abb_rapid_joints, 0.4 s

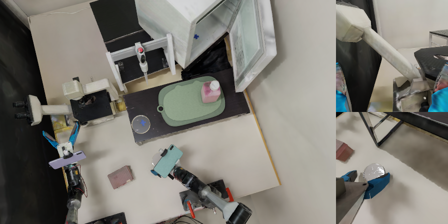R joints 35 63 -22 -2 16 141, 227 -110 16, 48 33 -81, 56 -83 0, 120. L joints 2 90 -34 3 -53 143, 522 294 218, 100 2 1, 2 -99 -12, 142. Camera 172 -140 1534, 20 -6 -98, -30 -96 0
T_ROB_R: MoveAbsJ [35.4,62.6,-22.4,-2.5,16.5,141.1], vmax, fine, tool0;
T_ROB_R: g_MoveTo 119.9;
T_ROB_L: MoveAbsJ [2.2,89.8,-34.2,2.8,-52.9,143.1], vmax, fine, tool0;
T_ROB_L: g_MoveTo 142.0;

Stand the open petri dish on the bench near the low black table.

T_ROB_R: MoveAbsJ [34.2,56.0,-39.9,0.0,40.5,138.3], vmax, fine, tool0;
T_ROB_R: g_MoveTo 121.0;
